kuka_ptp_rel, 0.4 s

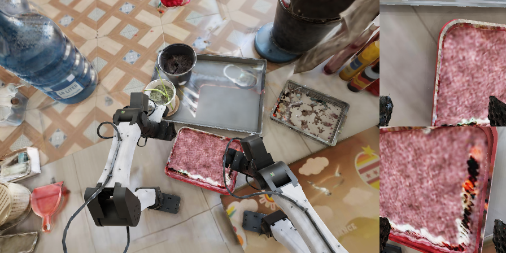R joints 35 65 50 -51 -9 44, 199 -61 135, 24 36 -90, -10 -92 -39, 90. L joints 11 81 65 -67 20 10, 261 225 136, 16 -31 -94, -4 -95 31, 82. Camera 51 19 891, 32 14 -94, 19 -98 -9

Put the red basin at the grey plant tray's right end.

R: GRIP(90.7)
L: PTP_REL {A1 -2.68, A2 -3.65, A3 -4.96, A4 0.29, A5 1.58, A6 -1.02}
L: GRIP(90.4)
